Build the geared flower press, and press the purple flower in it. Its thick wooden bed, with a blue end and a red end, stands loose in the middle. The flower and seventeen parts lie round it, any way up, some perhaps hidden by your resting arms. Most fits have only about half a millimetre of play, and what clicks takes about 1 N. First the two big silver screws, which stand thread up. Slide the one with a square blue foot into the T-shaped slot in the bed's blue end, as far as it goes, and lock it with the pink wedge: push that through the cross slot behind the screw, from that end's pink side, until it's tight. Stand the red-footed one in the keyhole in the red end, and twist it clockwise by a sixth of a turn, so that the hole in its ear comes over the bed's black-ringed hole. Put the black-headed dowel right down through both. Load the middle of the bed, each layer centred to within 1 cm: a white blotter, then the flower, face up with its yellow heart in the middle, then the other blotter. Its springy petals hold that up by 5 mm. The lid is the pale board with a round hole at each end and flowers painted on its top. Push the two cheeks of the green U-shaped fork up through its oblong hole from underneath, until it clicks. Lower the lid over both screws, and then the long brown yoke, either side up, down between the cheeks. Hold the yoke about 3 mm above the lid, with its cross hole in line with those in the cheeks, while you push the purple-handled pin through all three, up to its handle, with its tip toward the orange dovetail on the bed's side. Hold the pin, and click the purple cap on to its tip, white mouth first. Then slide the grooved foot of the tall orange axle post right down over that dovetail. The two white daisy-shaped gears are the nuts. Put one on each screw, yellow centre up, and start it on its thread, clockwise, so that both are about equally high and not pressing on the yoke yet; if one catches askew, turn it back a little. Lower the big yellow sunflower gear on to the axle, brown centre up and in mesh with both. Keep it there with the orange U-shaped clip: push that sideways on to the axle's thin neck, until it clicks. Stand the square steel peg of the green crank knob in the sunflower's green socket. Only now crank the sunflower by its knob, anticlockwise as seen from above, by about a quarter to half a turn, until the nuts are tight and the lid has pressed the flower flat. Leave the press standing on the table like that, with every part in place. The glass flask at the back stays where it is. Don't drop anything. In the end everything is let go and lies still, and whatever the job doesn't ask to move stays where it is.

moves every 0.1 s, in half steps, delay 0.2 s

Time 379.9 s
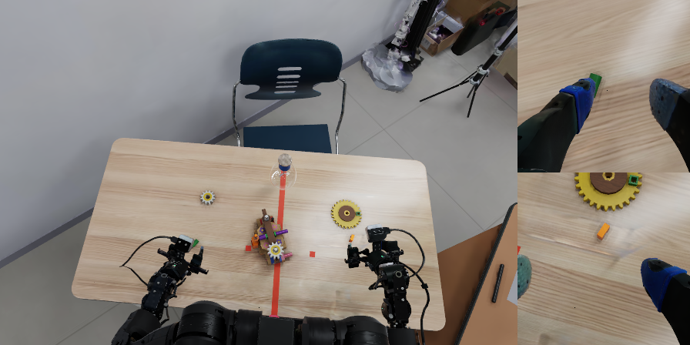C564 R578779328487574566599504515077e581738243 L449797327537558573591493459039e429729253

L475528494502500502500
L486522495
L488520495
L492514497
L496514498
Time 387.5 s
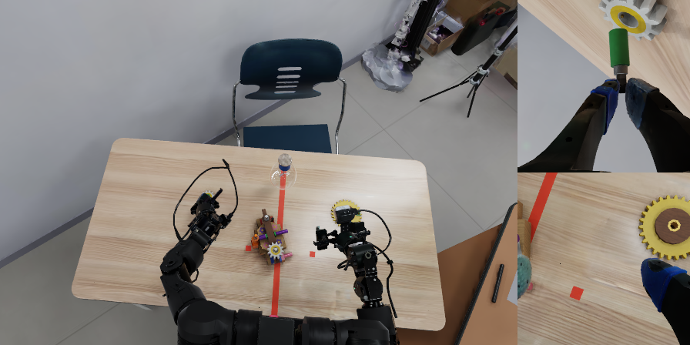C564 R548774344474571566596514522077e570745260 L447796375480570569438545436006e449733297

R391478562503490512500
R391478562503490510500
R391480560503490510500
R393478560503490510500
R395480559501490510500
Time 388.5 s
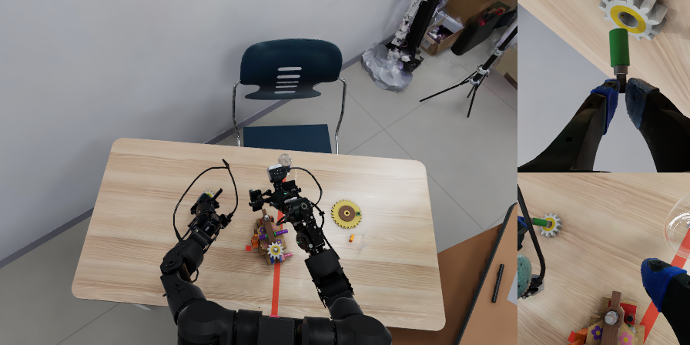C564 R500765368452563562588528539077e547739289 L447796375480570569438545436006e449733297

R504502502
R504502502
hold
hold
hold
hold
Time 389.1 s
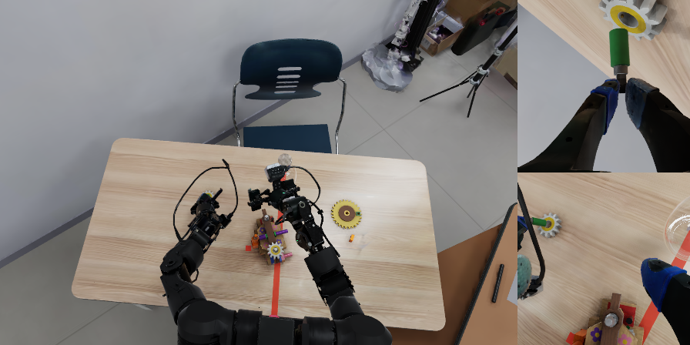C564 R501765369453563562588528538077e547738290 L447796375480570569438545436006e450733297

L498504502
L496510504
L494514505
L498510502
hold
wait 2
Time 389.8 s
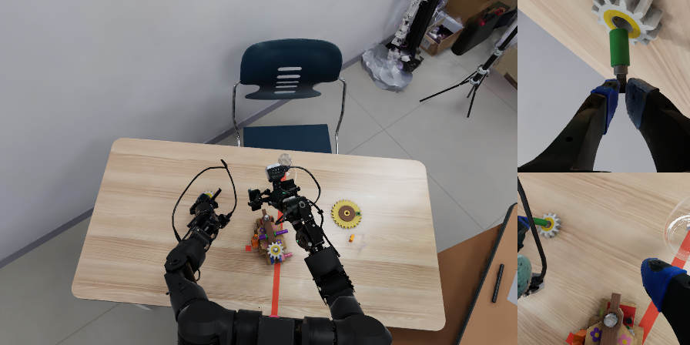C564 R501765369453563562588528538077e547738290 L446798376480570569439546435006e452734298

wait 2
L500502500
L500506502
L500510502
L502510500
L502506500
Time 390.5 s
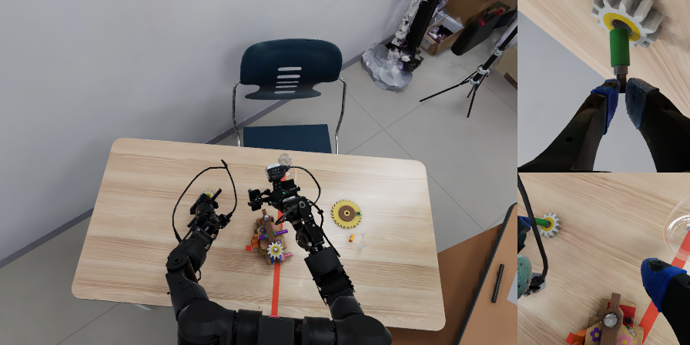C564 R501765369453563562588528538077e547738290 L446799376480570569439546436006e453734298

hold
hold
hold
hold
L497502490
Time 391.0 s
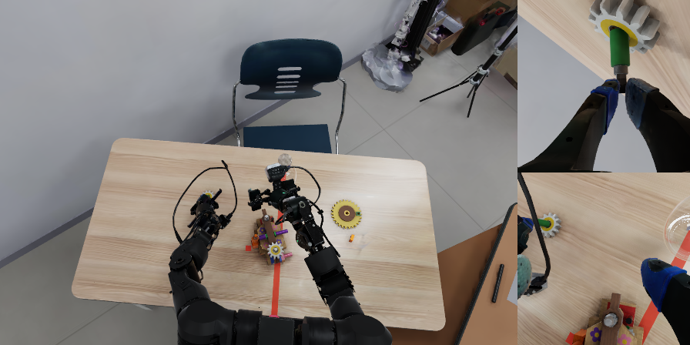C564 R501765369453563562588528538077e547738290 L446800376480570569439545435006e453734298

L494504480500498502494
L494504472
L491508467
L493506464
L492506461
L492506457
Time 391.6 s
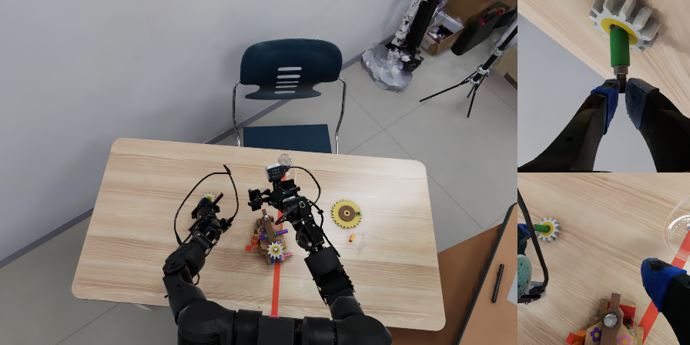C564 R501765369453563562588528538077e547738290 L447799372480569570438546437006e449735295

L492506457
L494506456
L494504456
L494504456
L492504459
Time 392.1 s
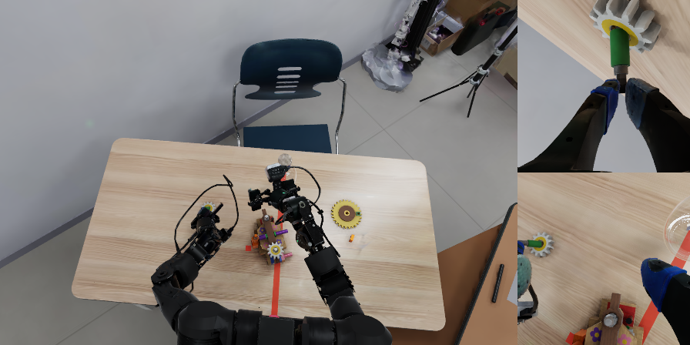C564 R501765369453563562588528538077e547738290 L447800363480569570438546436006e443735289

L493504462
L495504466
L496502472
L494502482
L493502485
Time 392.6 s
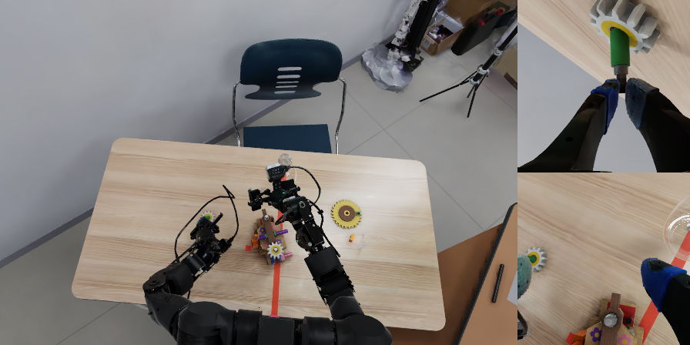C564 R501765369453563562588528538077e547738290 L448800355480569569438546436006e439735284

L495500484
L496502482
L496502482
L494502482
L493500489
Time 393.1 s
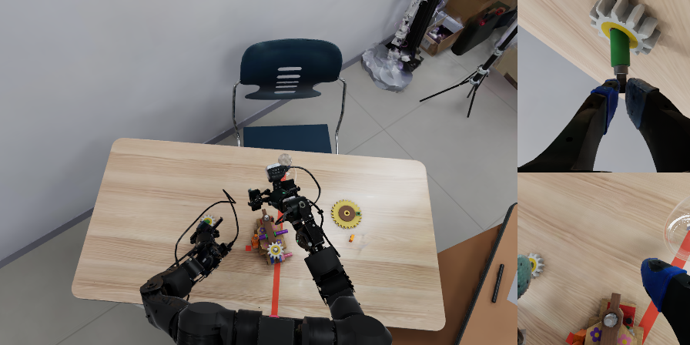C564 R501765369453563562588528538077e547738290 L448800352480569569438546436006e438735283

L493500495
L496500496
L496498498
L496498498
L496500498
L496500498
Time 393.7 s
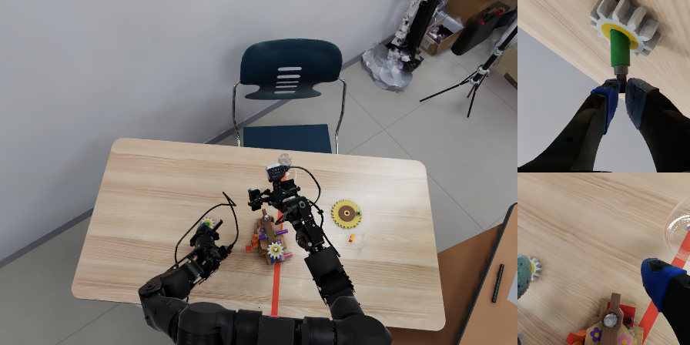C564 R501765369453563562588528538077e547738290 L447800351480569569438546436006e437735282

hold
hold
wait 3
R521506488500504498500 L498486498500498498495
R544512478498506496500 L496470496499496494495
R577520459497508492500 L495466488500490480495
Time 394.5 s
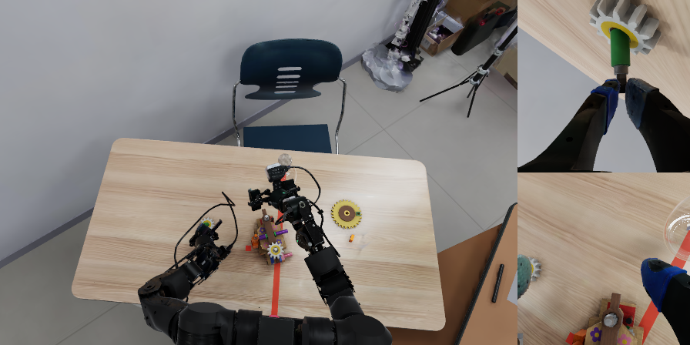C564 R502765369454563563588528537077e550739288 L447799350479570568439545435006e436734281

R600522447497508490500 L492470481501482468495
R609520440497508488500e579518437 L489484467500472454495
R607516440499508490500e575510435 L490494457497466442495
R605514443499508490500 L487504449495464440495
R605518441499508490500 L485506447495462438495
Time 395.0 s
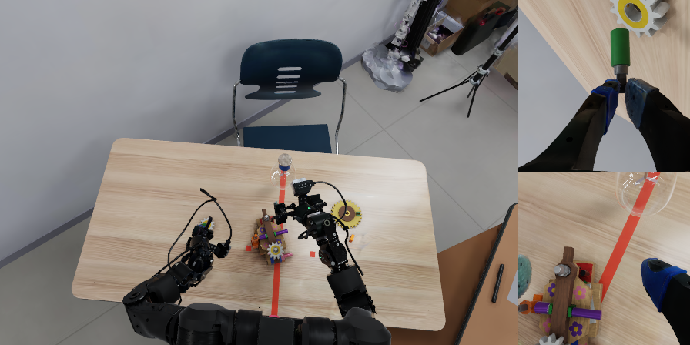C564 R526770357464567565593521530077e564743276 L446795344491575565472561426006e429729275

R607516442499508488500 L483512445495462438495
R607518440499508488500 L481514445495464440495
R607516442499508488500 L483518445495464440495
R609520440497510488500 L483520445495462440495
R609518442497510488500 L483524443493462440495
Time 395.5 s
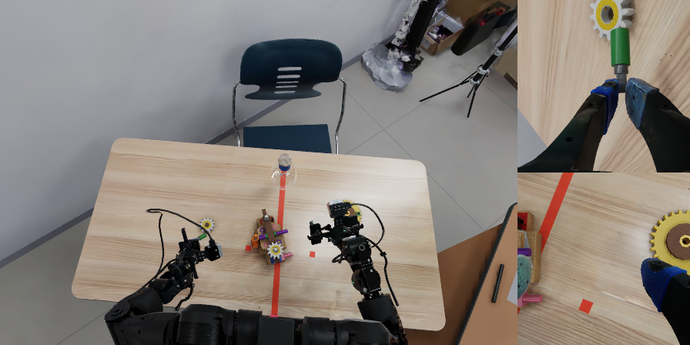C564 R554775342476571566597512522077e578741258 L446799331516575565535557426006e424723266

R607520440497508488500e524470436 L487526445495462438495
R582516453497506492500e514478451 L485530445495460438495
R559514465497506494500 L487534443492460436495
R531508483 L492540453493466446495
R511504493 L491544465496472458495
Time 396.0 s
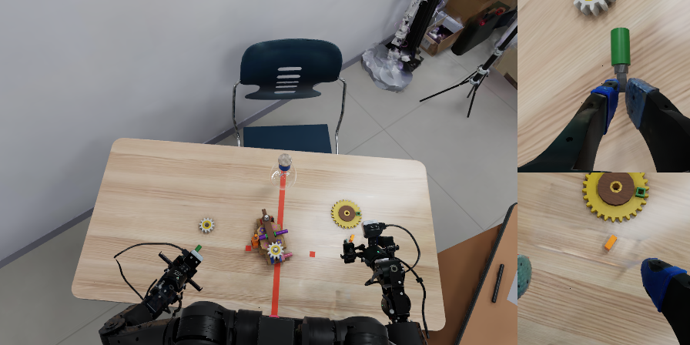C564 R577779330487573567599504515077e585735245 L446804319534563570581519444006e424723259

L496540478500482472495
L499534486501488484495
L504518498501494492495
L506508499
L504500502
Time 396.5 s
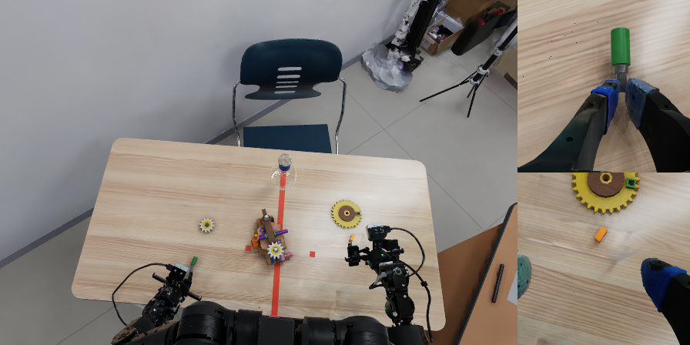C564 R578779330488574566599504514077e586734244 L445813313537556574590498457006e429730255

L504500502
hold
L502506500
L502510500
L502512500
L502510502
L504506502
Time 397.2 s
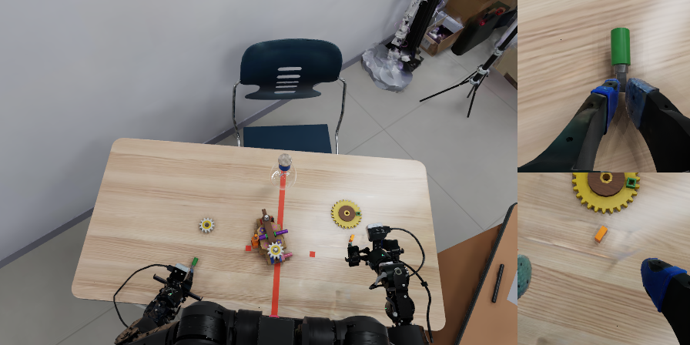C564 R578779330487574566599504514077e586734244 L446814313536556574590498457006e430731256

L504502502
hold
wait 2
L502502500500502500531
L502502498500502500531
L500502498500500502523
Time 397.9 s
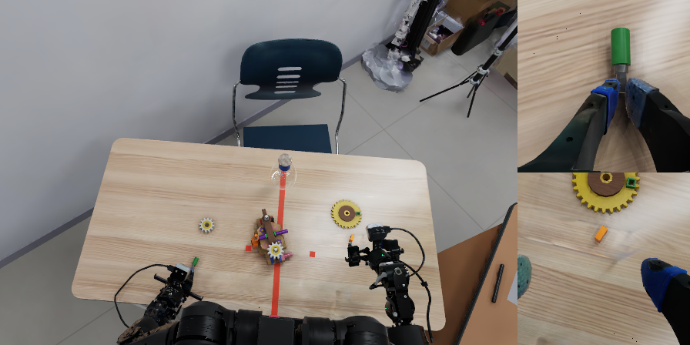C564 R578779330487574566599504514077e586734244 L446815313537555575590498457013e431732256

L500500498500500500505
hold
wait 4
L493482495498500502500
L489464491
L491456509492498505500
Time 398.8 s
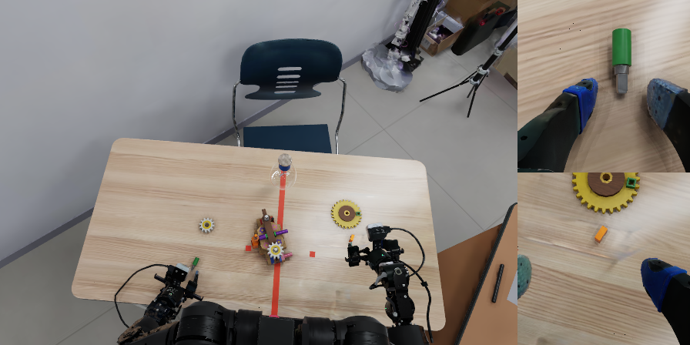C564 R578779330487574566599504514077e586734244 L447814313538556574590497456036e430731256

L494460529485498507500
L509464553487498507540
L510472571487498507540
L517476581486498505527
L510476563494498505508
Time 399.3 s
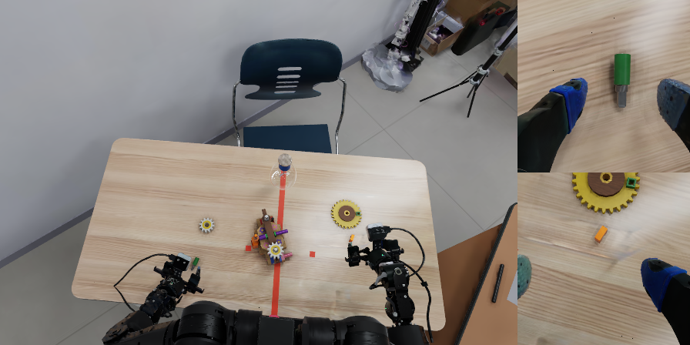C564 R578779330487574566599504514077e586734244 L447807318533568566591496459069e425725258

L516478563494498503500
L520490567484498503500
L527486578486498501500
L520484565494496501500
L517490555496498502500
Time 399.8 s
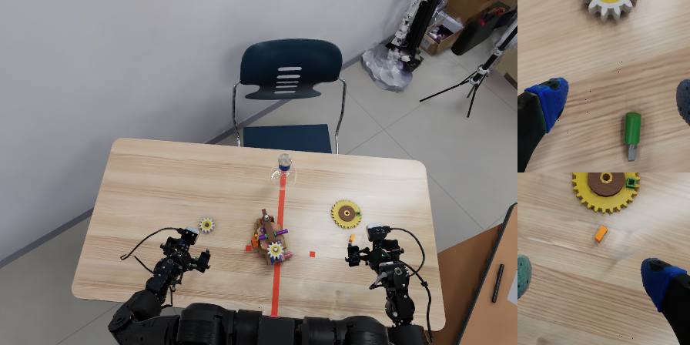C564 R578779330487574566599504514077e586734244 L451804333528578556592495461076e428729266

L512500545492498503500
L514502541494498501500
L511498539498498500500
L508500527496500502500
L508500521
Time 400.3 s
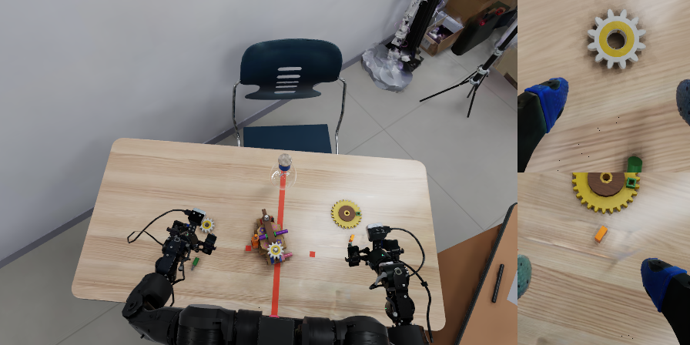C564 R578779330487574566599504514077e586734244 L454803342526581552593494463076e432733275

L506500520498500500500
L505504516
L503506516498498500500
L505508516496498500500
L505504512
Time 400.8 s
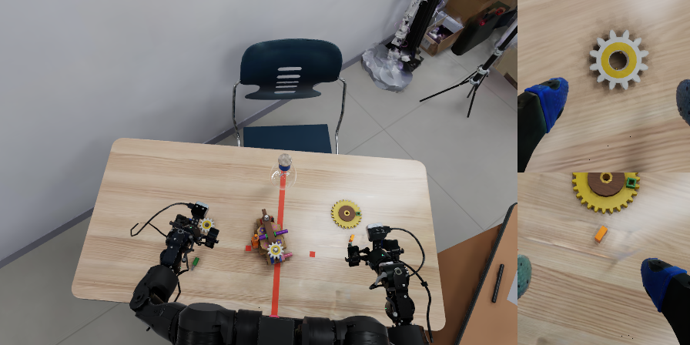C564 R578779330487574566599504514077e586734244 L455804346525583550593494463076e435734279

L505498508
hold
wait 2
L501512506
L503522508502500500500
L505524508
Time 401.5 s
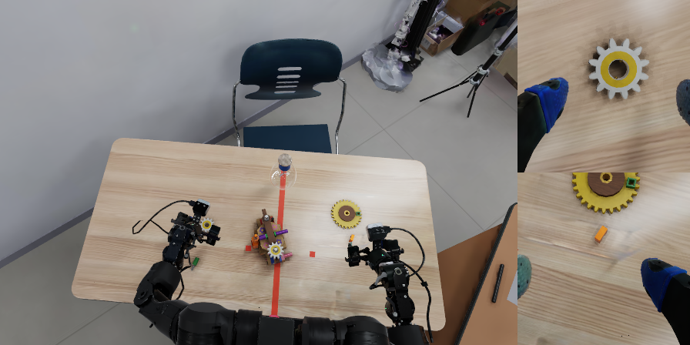C564 R578779330487574566599504514077e586734244 L455805348525584548593494463076e438735281

L507520507
L505514508
L505512506
L505512506
L503514506
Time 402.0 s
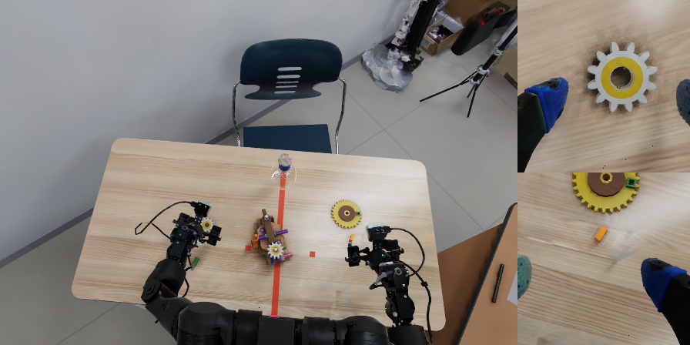C564 R578779330487574566599504514077e586734244 L456810349525584549593494463076e441737284

L503514506
L502508504502500500460
L502502502502500500460
L502500502502500500460
L500500500500500500460
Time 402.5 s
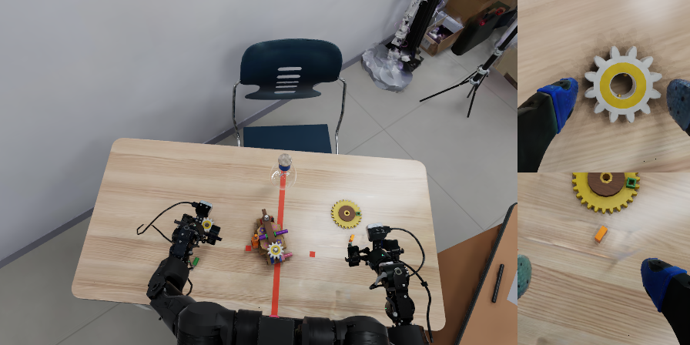C564 R578779330487574566599504514077e586734244 L456813350525583549593494463052e443738286

L500500500500500500460
L500500500500500500460
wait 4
L506476499500504500490
L512454497498506500490
L534436501502518500490
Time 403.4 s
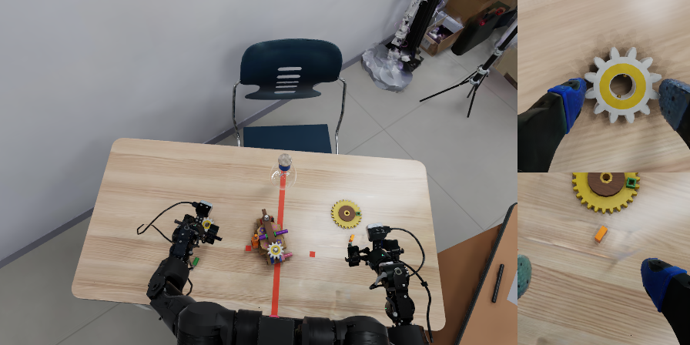C564 R578779330487574566599504514077e586734244 L457812349526584548592494462052e442737285

L551428504502530500490
L583432503502540500490
L597432507502546500490
L609434508504550498490
L612438512504550498490
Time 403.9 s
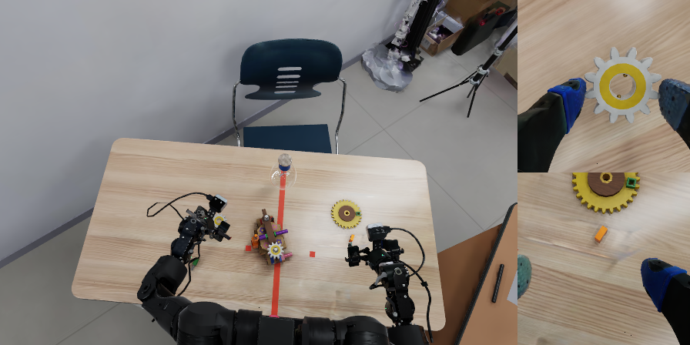C564 R578779330487574566599504514077e586734244 L471796349538584538578493438052e440734286

L613446510502552498490
L614450512504550498490
L598470513504542498490
L583488511502536498490
L555504507502522498490e531482537
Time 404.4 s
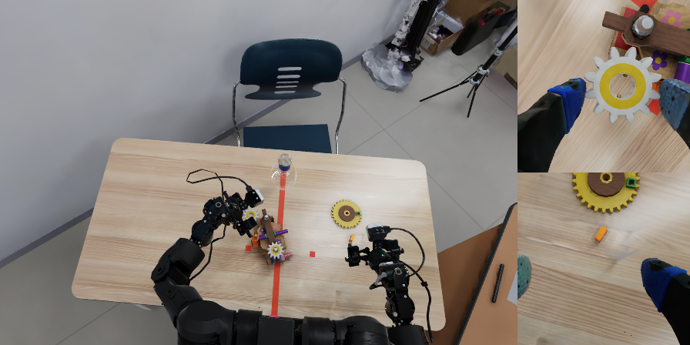C564 R578779330487574566599504514077e586734244 L496785350552583519544493410052e447732296

L537506507502512498490e516480527
L510504505502506502490
L501498506
L502498502
L500498502
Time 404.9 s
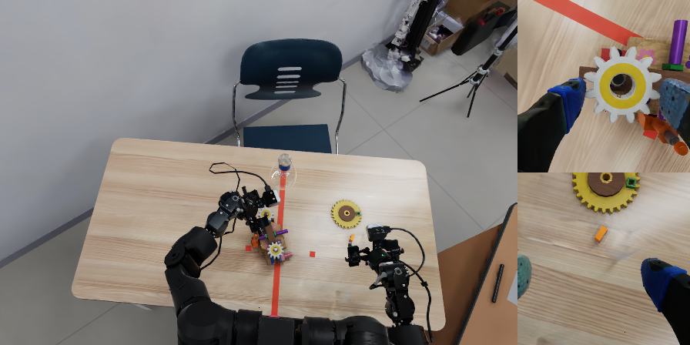C564 R578779330487574566599504514077e586734244 L503787351554583513533493406052e453730302

hold
L500506502
L502512500
L502516498
L502512496498500500490
L500514498e501488510
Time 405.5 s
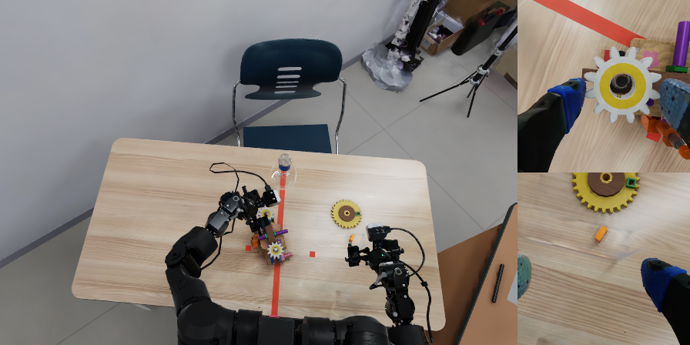C564 R578779330487574566599504514077e586734244 L503788352554583514533494406052e453730303

L500516498e501486512
L494512501
L498502502
hold
hold
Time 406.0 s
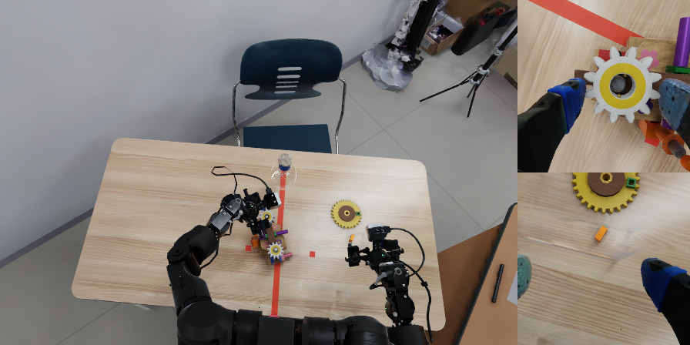C564 R578779330487574566599504514077e586734244 L504791351554583512532493406052e454729304

hold
hold
L496500502
L494502503498502500490
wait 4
L504502498
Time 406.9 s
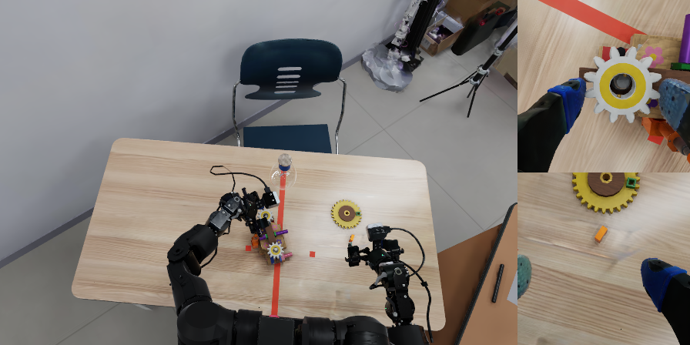C564 R578779330487574566599504514077e586734244 L503791351554583512533493406052e454729304

L504504496
L502504496
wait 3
L500504500
L500508498
L502508498
L500510498
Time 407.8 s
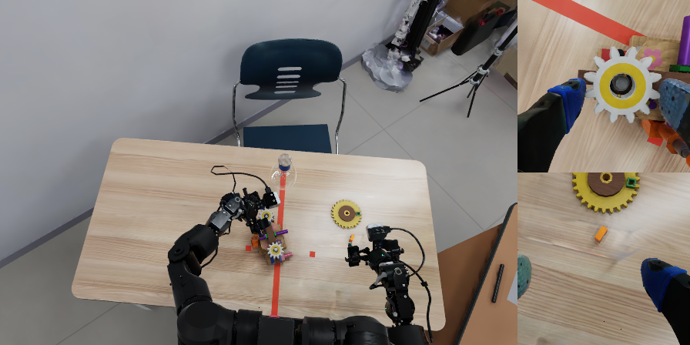C564 R578779330487574566599504514077e586734244 L503792351554583512532493406052e454729304

L500510498
L500510498
L500508498
L500504498
hold
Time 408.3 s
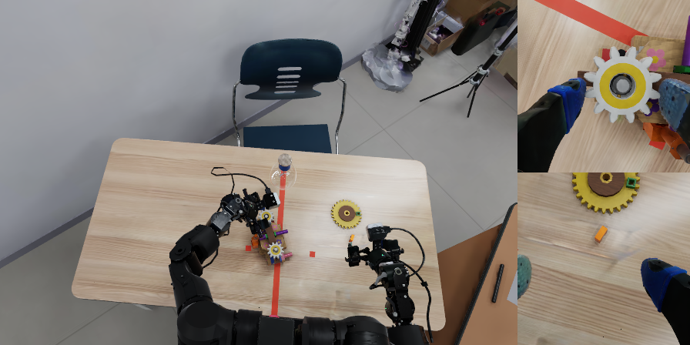C564 R578779330487574566599504514077e586734244 L503793351554583513533493406052e455729304

hold
hold
L500506498
L500508498
L500506498
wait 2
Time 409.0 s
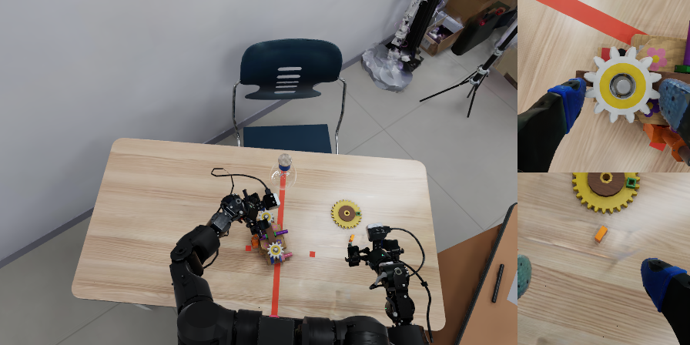C564 R578779330487574566599504514077e586734244 L503794351554583513533493406052e456729304

hold
L500502498500500500524
L500502498500500500524
L500502498500500500520
hold
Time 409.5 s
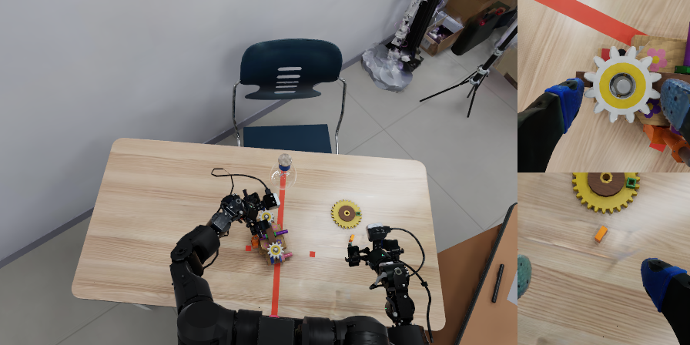C564 R578779330487574566599504514077e586734244 L503795351554583512532493406071e456730304

hold
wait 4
L498498502500492502500
L496498504500484502500
L500496502500474498500
L496498500500466498500
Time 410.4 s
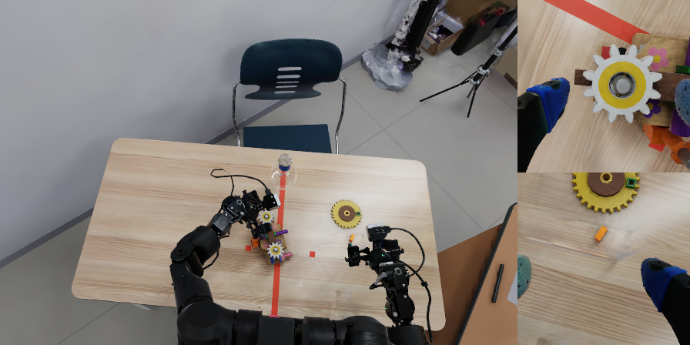C564 R578779330487574566599504514077e586734244 L504795351553584515537494407074e455730303

L500500496498466498500
L499502494498466500500
L504500496500466498500
L507498493498466496500
L503500494498466498500
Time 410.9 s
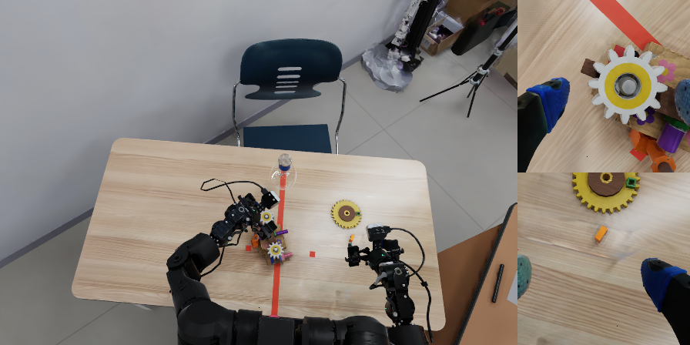C564 R578779330487574566599504514077e586734244 L505794351545583532564494424074e454733299

L504500496500466498500
L506500495500466498500
L508498495498466498500
L510498495498466498500
L510498497500466498500
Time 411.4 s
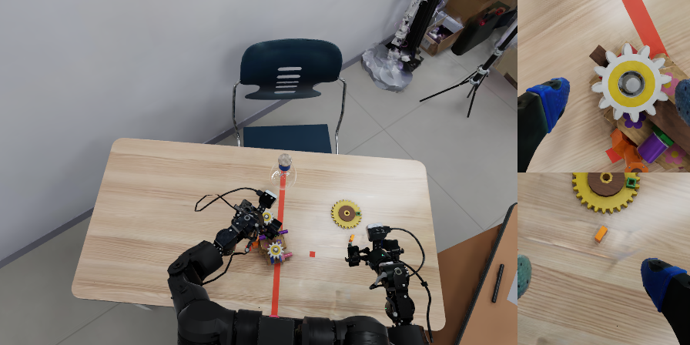C564 R578779330487574566599504514077e586734244 L505795351532584545586494450074e455737296

L508500495500466498500
L508500495500466498500
L508500495498474498500
L510500497498484498500
L504498500500492498460
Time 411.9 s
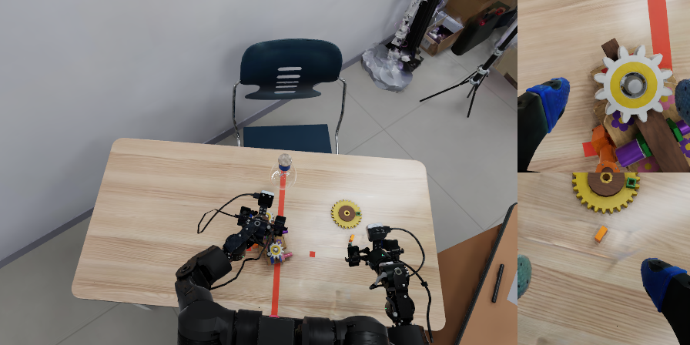C564 R578779330487574566599504514077e586734244 L507795351517584552597494478074e459740295

L502500500500498498460e507508491
L500500500500498498460e505506492
L500500500500498500460
L500500500500498500460
L500498502500498500460
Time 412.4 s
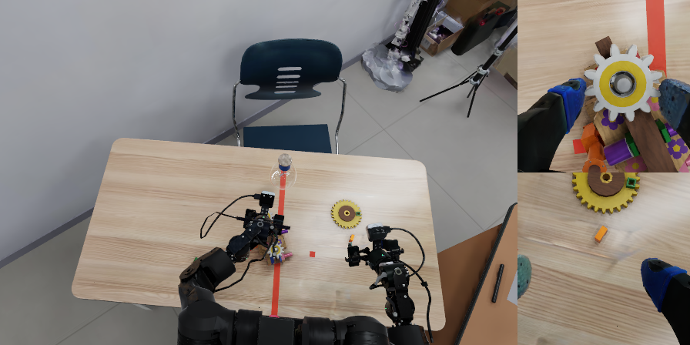C564 R578779330487574566599504514077e586734244 L507794351516584552598493481052e461741294

L500498502500508500490
L500496504502518500490
L496500502500530500490
L496502500500538500490
L494502501500538502490
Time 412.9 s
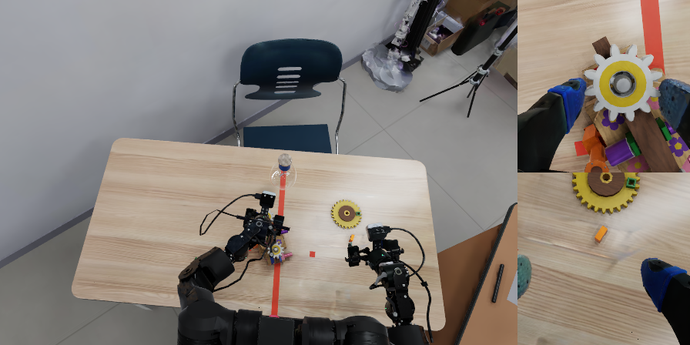C564 R578779330487574566599504514077e586734244 L507794351523584550595492469052e459740294

L496500500500540502490
L496500502500540500490
L496502502500540500490
L494502503500540502490
L494500503500540502490
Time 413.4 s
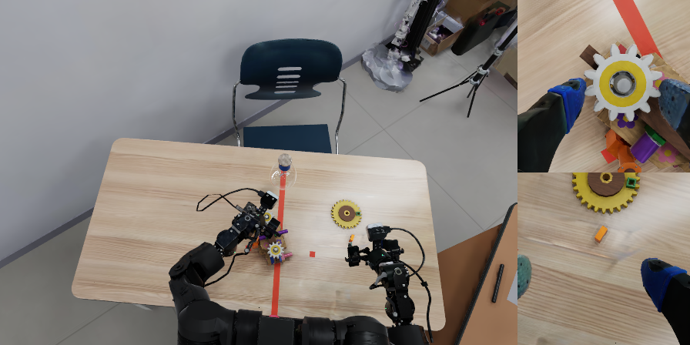C564 R578779330487574566599504514077e586734244 L506795350540583539577493436052e455737296

L498500502500540502490
L504500502500540500490
L502500502500540500490
L502498504502540500490
L500498504502530502490
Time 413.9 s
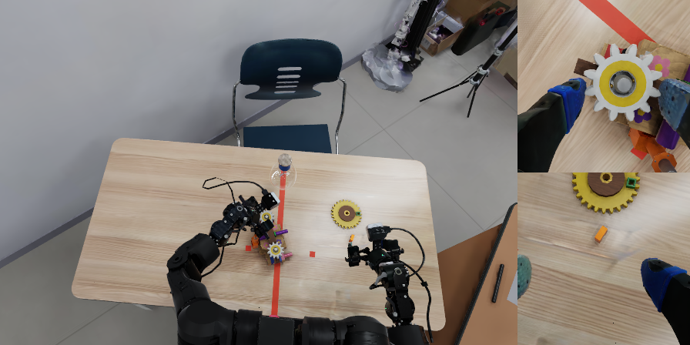C564 R578779330487574566599504514077e586734244 L504795351551583521548492413052e454733300

L502498504500522502490
L502500500500512500490
hold
hold
hold
